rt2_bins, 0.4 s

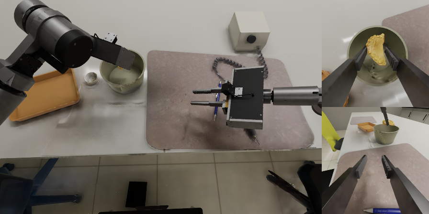R 507 -161 89, 25 85 -46, 96 -29 0, 32. L 642 68 101, 45 -21 -87, -43 -90 -1, 37. Camera 269 -41 555, 41 -3 -91, -4 -100 1

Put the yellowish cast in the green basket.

0 128 128 128 128 128 128 166 129 127 111 128 128 128 172
